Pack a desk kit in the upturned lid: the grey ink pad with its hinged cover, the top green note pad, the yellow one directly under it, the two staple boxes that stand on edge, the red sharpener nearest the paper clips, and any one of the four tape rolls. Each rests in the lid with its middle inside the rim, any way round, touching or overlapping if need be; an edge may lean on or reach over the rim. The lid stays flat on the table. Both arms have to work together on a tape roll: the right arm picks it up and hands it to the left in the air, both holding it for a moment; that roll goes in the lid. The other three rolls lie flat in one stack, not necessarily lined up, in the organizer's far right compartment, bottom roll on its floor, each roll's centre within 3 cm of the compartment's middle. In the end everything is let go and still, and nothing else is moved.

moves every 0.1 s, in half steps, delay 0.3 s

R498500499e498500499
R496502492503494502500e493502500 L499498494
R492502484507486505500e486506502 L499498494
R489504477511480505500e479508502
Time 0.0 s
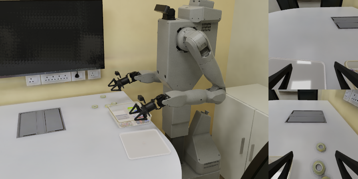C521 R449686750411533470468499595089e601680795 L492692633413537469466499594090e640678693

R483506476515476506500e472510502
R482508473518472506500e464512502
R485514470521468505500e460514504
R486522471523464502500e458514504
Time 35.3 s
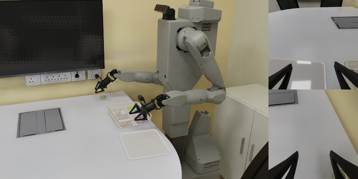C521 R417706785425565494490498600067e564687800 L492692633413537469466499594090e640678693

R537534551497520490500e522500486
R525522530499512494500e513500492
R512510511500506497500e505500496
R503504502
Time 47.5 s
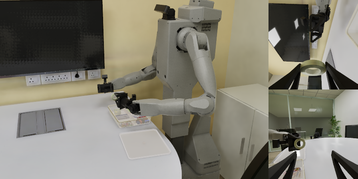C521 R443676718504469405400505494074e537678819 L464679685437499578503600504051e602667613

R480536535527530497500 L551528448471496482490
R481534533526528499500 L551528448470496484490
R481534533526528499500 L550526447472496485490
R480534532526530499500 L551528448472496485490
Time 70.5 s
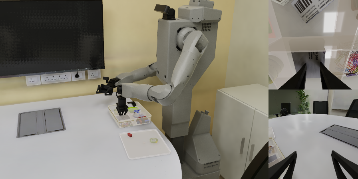C521 R432691733457509410410501543074e551674832 L474725696497600499533500406028e546652615

L506476495
L499470504500500500517
L487468518503502502517
L483468524503502502526
L481466526500500503518
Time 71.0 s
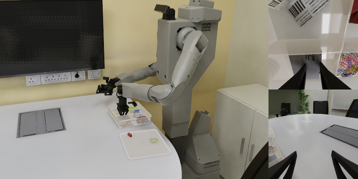C521 R432691733457509410410501543074e551674832 L476724694500600497533497406031e546652615

L484480523502500504510e477486505
L488494516e482486502
L489500509
L491504506
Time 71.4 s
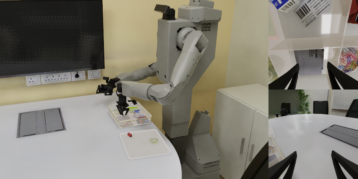C521 R432691733457509410410501543074e551674832 L475721696500600497533497406060e544651615

L493502507
L494498508
L496494509
L493492510
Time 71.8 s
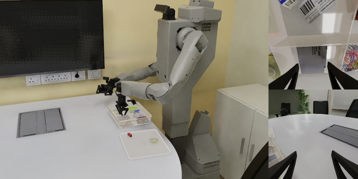C521 R432691733457509410410501543074e551674832 L474722696499600497533498406061e543650615

L493492510
L493492510
L494494508
L497496505
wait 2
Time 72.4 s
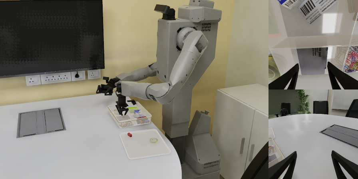C521 R432691733457509410410501543074e551674832 L474722697499600498533498406061e543650615

hold
L504506501500500500506
L509514501501500498506
L506518502
L506518502
L504520498
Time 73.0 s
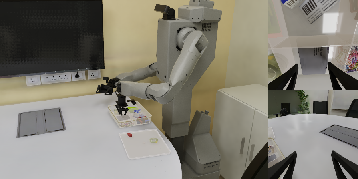C521 R432691733457509410410501543074e551674832 L474722697498600498533499406064e543650615

L503512500
L503506500
L502504501500502500496
L502506501
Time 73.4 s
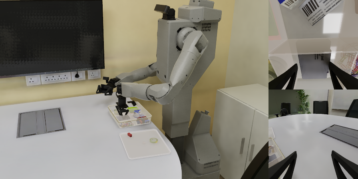C521 R432691733457509410410501543074e551674832 L474725698499600499534499406066e543651616

L501508498
L501510498
L501510498
L500510500
